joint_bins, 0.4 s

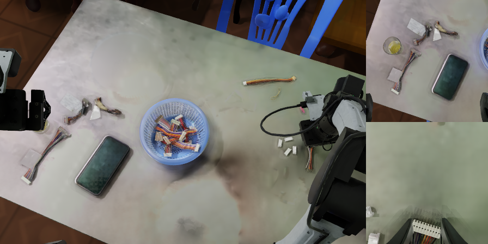R joints -23 114 73 -41 -1 -35, 357 -380 19, 14 -4 -99, 20 -98 7, 26. L joints 13 76 98 -85 7 12, 268 273 318, 46 -1 -89, 0 -100 2, 98. Camera 0 -42 872, 42 2 -91, 4 -100 0

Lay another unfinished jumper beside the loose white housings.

129 126 129 127 129 129 105 128 128 128 128 128 128 255
